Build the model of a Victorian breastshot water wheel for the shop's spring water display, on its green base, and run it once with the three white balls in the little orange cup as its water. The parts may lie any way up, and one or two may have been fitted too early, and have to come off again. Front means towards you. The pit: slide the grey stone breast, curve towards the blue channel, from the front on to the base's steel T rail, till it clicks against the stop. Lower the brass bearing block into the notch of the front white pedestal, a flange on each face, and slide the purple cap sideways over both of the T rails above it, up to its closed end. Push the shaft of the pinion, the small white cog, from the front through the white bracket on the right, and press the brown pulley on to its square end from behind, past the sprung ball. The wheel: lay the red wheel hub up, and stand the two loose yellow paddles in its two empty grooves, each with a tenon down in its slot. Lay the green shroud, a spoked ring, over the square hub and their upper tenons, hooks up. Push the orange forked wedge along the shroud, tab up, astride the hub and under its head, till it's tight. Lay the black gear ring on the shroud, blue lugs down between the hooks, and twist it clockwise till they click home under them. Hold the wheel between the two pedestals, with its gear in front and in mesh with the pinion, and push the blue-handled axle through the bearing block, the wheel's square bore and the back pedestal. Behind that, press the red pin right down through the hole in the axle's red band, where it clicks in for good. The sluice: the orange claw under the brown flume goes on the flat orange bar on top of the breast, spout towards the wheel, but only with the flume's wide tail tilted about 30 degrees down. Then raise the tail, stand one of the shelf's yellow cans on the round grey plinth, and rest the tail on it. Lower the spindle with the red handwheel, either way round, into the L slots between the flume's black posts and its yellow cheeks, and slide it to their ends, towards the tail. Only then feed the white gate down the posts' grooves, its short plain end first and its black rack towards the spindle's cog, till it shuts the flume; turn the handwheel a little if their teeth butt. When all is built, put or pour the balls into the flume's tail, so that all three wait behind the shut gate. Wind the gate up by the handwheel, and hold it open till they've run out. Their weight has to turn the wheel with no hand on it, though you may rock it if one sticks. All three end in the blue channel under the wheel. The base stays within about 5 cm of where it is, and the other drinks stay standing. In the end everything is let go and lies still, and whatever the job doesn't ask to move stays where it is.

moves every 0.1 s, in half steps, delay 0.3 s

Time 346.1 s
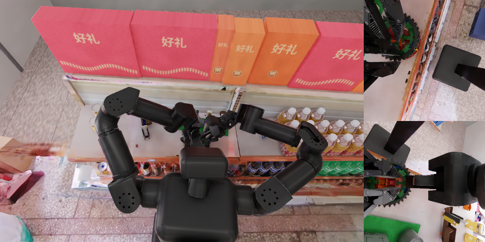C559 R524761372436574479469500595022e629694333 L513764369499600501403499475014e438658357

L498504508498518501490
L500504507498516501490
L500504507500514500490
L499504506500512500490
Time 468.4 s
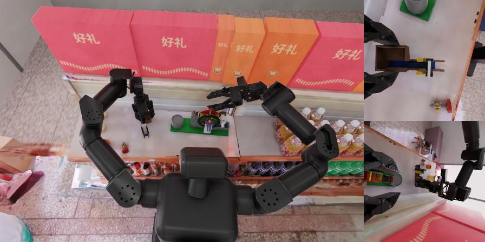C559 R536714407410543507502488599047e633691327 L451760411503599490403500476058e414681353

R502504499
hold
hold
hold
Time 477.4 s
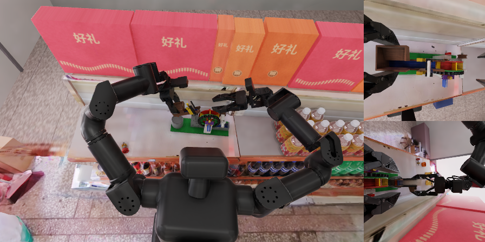C559 R541716406408538510511500599047e637694322 L498739414537593497492500400058e429652349

L506478501505500527490
L507476500506502532490
L510474501505502535490
L511474502505502537490
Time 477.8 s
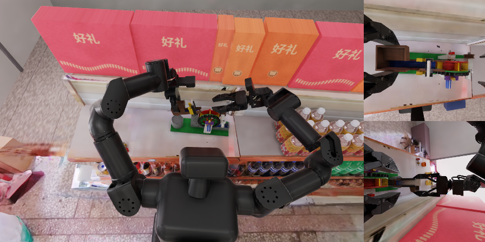C559 R541716406408538510511500599047e637694322 L498736414521598498492500400058e439647349

L512474504505502537490
L514476503506502536490e579504505
L515478502506502536490e573514506
L513490501503502519490
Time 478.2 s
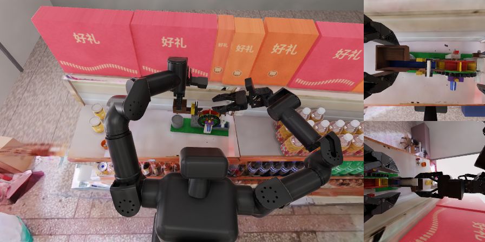C559 R541716406408538510511500599047e637694322 L500731413496600500492500400058e456642348

L507498503502502506490
hold
hold
hold
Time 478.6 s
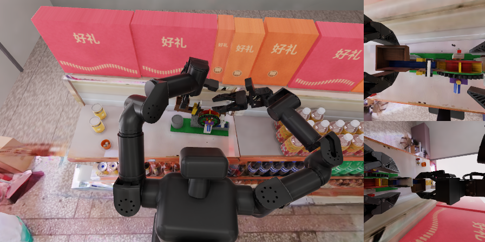C559 R541716406408538510511500599047e637694322 L502727413478598503491501400058e468643349

hold
R488504500
R478508502500498500500
R469512500499496498500
R471514502
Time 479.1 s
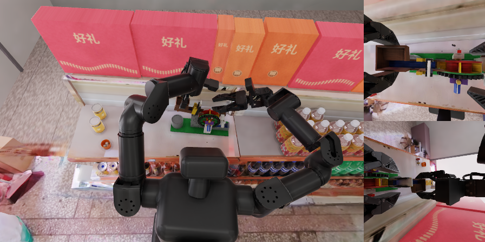C559 R541717406408538510511500599047e636694323 L502727414478597503491501400058e468643349

R475512502501498497500
R477512501
R479510501
R481510500
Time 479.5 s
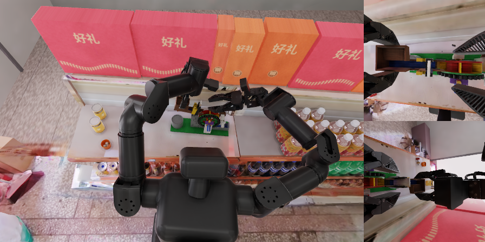C559 R535718407408539509510500600047e635695325 L502727414478597503491501400058e468643349

R483512499
R483512499
R483510499
R485508498
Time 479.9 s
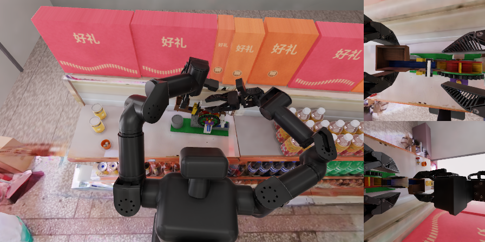C559 R532720407408539509510499600047e633695327 L502727414478597503491501400058e468643349

R487508499
R488508500
R488508500
R490508499
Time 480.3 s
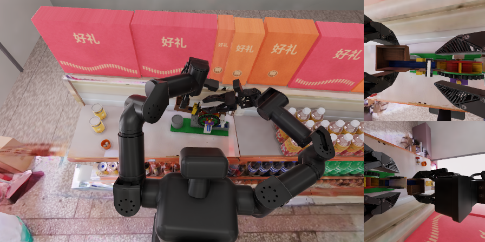C559 R529721407409539509509499600047e632696329 L502727414478597503491501400058e468643349

R491508501
R490506499
R490506499
R491506501
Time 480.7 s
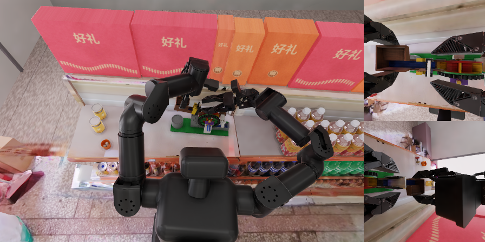C559 R527722407408539509509499600047e632696329 L502727414478597503491501400058e468643349

R490508499
R490508499
R493508500
R490506499
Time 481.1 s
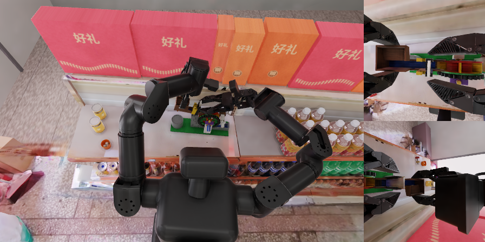C559 R525722407408539509509499600047e631696330 L502727414478597503491501400058e468643349

R490506499
R494504499499498498475
R497504499499498498475
R498502501500500500481
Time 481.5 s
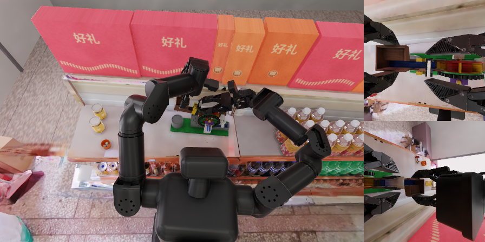C559 R524723407408539509509499600047e631697331 L502727414478597503491501400058e468643349

R499502498500500500489
R499502498500500500489
R499502498500498500489
hold
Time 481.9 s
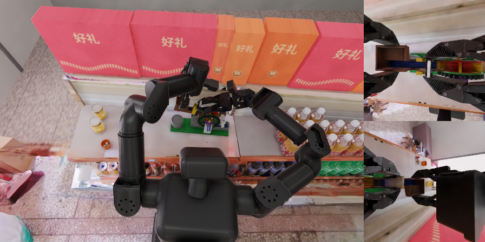C559 R523723408409540508509499600034e630697332 L502727414477597503491501400058e468643349

hold
hold
hold
L500500500500500500514
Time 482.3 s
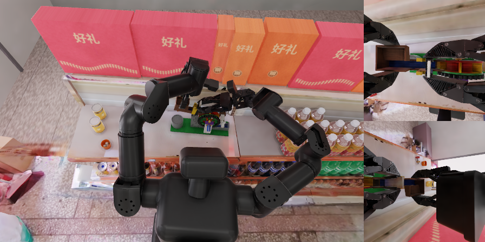C559 R523723408409540508509499600034e630697332 L502727414477597503491501400058e468643349

L500500500500500500512
L500500500500500500510
hold
hold
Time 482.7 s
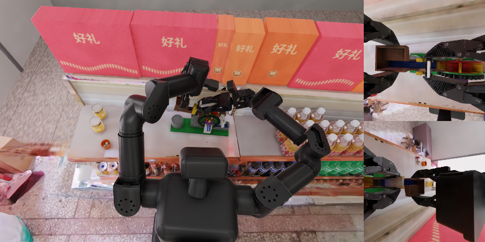C559 R523723407409540508508499600034e630697332 L502727414477597503491501400063e468643349

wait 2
L511454498500500500506
L519410497500500500506
L513430506504500500505
L506476506
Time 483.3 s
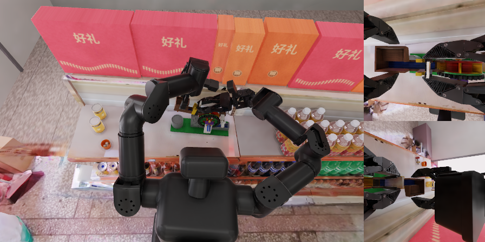C559 R523724407409540508508499600034e630697332 L502726413477597502491500400070e468643349

hold
hold
hold
L494496502499498498500e493498500
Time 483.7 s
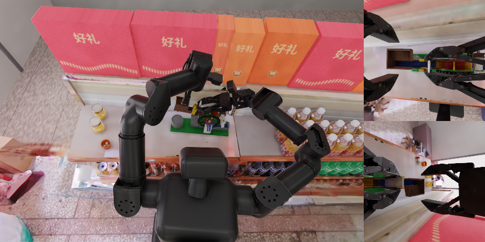C559 R523724407409540508508499600034e630697332 L504716413478597503491501400075e469641346

L481488503500496496500e477496501
L460478508499494491500e450492499
L443466510499492484500e425490498
L425458509499490479500e403492493
L412454506499490477500e388496488
L403456504499488472500e377504481
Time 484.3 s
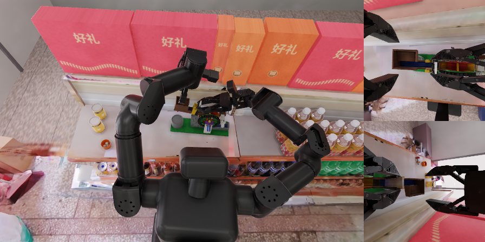C559 R523724407409540508508499600034e630697332 L499713414482598502493500400075e463640346

L396458500498488471500e370514473
L391462493500488469500e367526466
L392468486501490468500e367536458
L396474481503490467500e372548451
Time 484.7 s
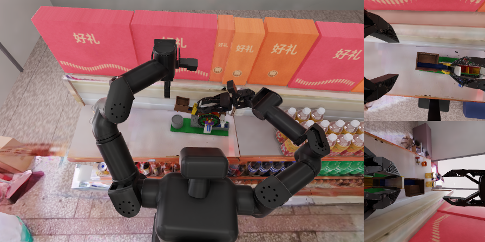C559 R523724407409540508508499600034e630697332 L481705415498600500500500400075e441640343

L401482478504490469500e383556449
L410490474505492471500e396562447
L422496474506492472500e413562448
L435498475506494475500e430560452
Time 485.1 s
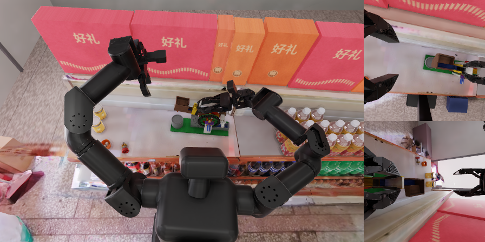C559 R523724407409540508508499600034e630697332 L460700413519598501507500400075e416648336

L447500476504496481500e447552460
L462502484503496486500e463542471
L477500491502498492500e478526483
L492500495e490512492
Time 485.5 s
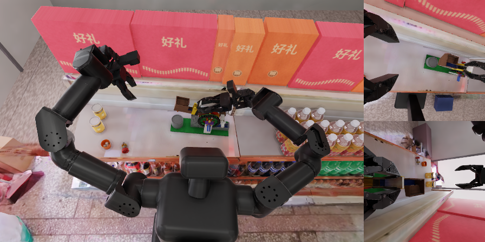C559 R523724407409540508508499600034e630697332 L445699408535594505511502401075e400659326

hold
hold
hold
hold
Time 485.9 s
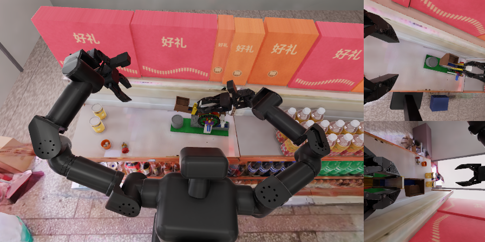C559 R523724407409540508508499600034e630697332 L441699406539592507513502401075e396664323

L487508506502498496500e492512495
L452526518503492486500e479538489
L403556533505484473500e466570479
L353594533505474466500e456598464
L313630514505464464500e457614447
L291658483505458466500e462616429
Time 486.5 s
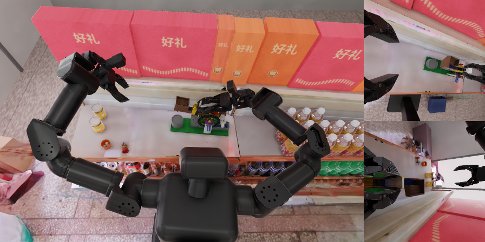C559 R523724407409540508508499600034e630697332 L435702409545589510515504401075e393670321

L288672445502454473500e475608419
L307670416498456482500e485590417
L348640409497464488500e495568428
L413582437500476493500e499540453
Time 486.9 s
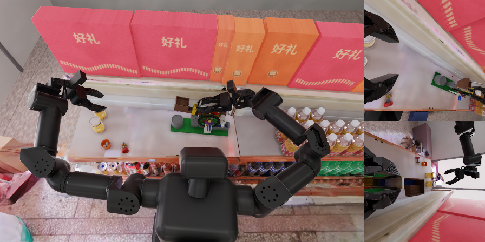C559 R523724407409540508508499600034e630697332 L398727410560575528539504408075e385690311

L466532472501490497500e501516478
L493508493
hold
hold
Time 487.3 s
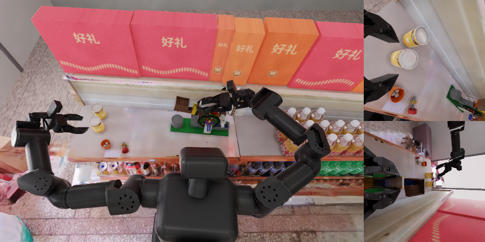C559 R523724407409540508508499600034e630697332 L372751396557571540557500418075e384702298

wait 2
L511510510e500498500
L531534523e500494504
L537544521e499492506
L522532505e499496503
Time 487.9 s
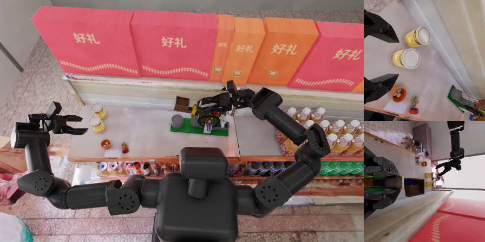C559 R523724407409540508508499600034e630697332 L372752396557571541558500418075e384703298

L508514497
hold
hold
hold
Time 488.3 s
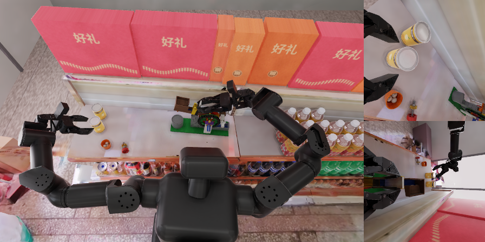C559 R523724407409540508508499600034e630697332 L376757399557571540558500418075e384702299

hold
L505506504
L510512508
L513516506498500501500
L513516506
L510516505
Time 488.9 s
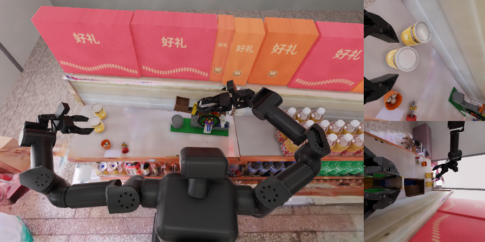C559 R523724407409540508508499600034e630697332 L377758399557571541558500418075e384702299

L510514505
L507510503498500501500
L507508503
L508510505
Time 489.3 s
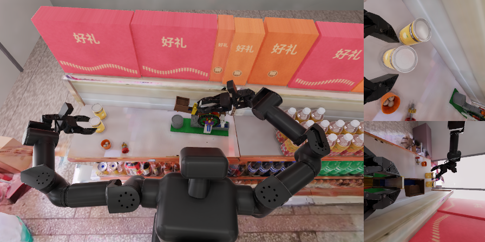C559 R523724407409540508508499600034e630697332 L379761401557571541558500419075e384702300

L509510504
L508508502
L507508503
L507508503
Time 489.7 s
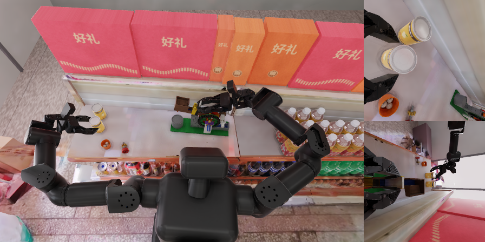C559 R523724407409540508508499600034e630697332 L380763402556572541558500419075e384701300

L506506501
L506506501
L506506501
L506506501
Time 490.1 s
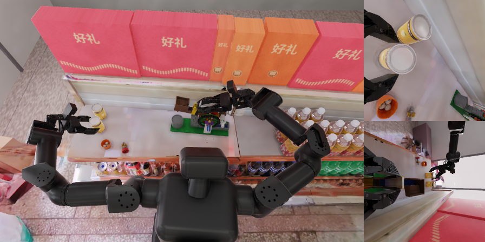C559 R523724407409540508508499600034e630697332 L381764402556572540558500419075e384701301

L505506504
L507506503
L504506502
L504506502
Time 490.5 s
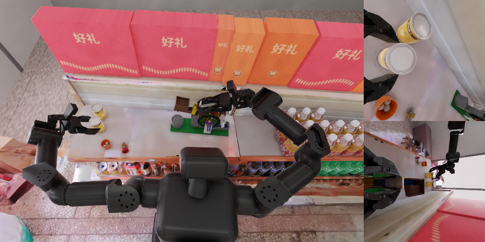C559 R523724407409540508508499600034e630697332 L382765403556572540558500419075e384701301

L504506502
L503506501
L503504501
L503502501500500500473
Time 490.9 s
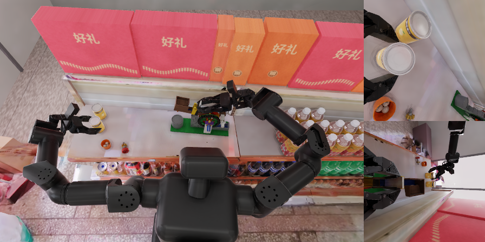C559 R523724407409540508508499600034e630697332 L383766404557572540558500419075e384701302

L503502501500502500473
L502502499500500500479
L499502498498500501489
L499502498498500501489
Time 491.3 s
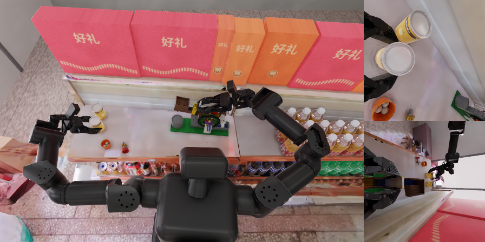C559 R523724407409540508508499600034e630697332 L384766404557572540558500419065e384701302

L499502498500500500489
hold
hold
hold
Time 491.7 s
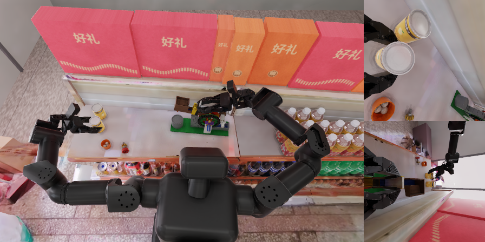C559 R523724407409540508508499600034e630697332 L384766404557572540558500419060e384701302

hold
L509466499
L519430500
L545400512
L562396515
L542434511
L513472506
hold
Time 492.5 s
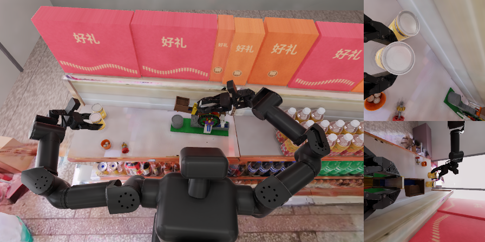C559 R523724407409540508508499600034e630697332 L389754403556573539559498419060e384702298

hold
L501496502
L501496502
hold
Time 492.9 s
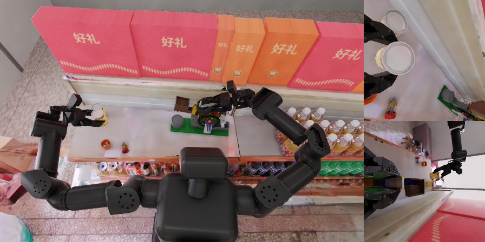C559 R523724407409540508508499600034e630697332 L393749404557572540558500419060e383702297

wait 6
L513494509499504503490e499492510
L552480531501516509490e501472535
L615468558503532512490e503450569
L682470567501546513490e515438602
L734490556498556511490e530440623
L771510528494562506490e547448634
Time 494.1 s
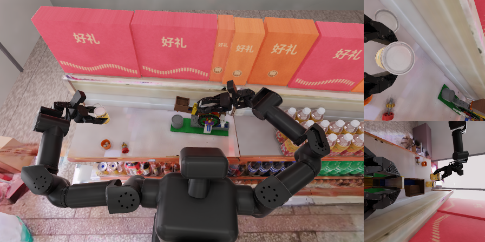C559 R523724407409540508508499600034e630697332 L399746409556574537553503415060e384699302

L775526497493562504490e560462632
L758536467490556499490e568480618
L708536451488544496490e560494592
L630528458491528496490e541502557
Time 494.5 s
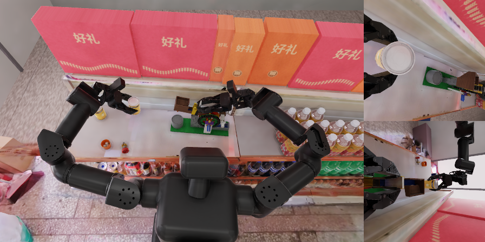C559 R523724407409540508508499600034e630697332 L446743419561577515517506402060e390688324

L553514479496512498490e517502523
L513504494
hold
hold
